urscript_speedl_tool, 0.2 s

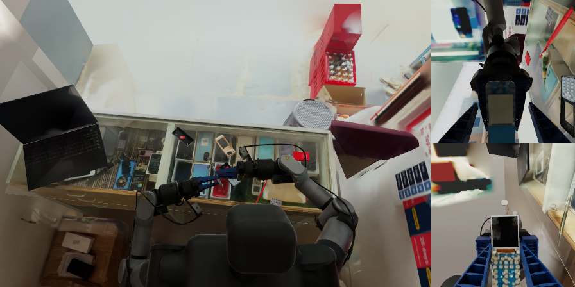R -8 1032 358, -100 -2 -7, -2 100 -1, 35. L -16 1034 331, 97 1 25, -1 100 -1, 64. Camera 1172, -2 90 43, 100 2 0

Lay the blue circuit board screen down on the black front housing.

speedl(in_tool([0.000, 0.000, 0.000, 0.00, 0.00, 0.00]), a=5) # right
rq_move(195) # right
speedl(in_tool([-0.001, -0.004, 0.000, 0.00, 0.00, 0.00]), a=5) # left
rq_move(106) # left
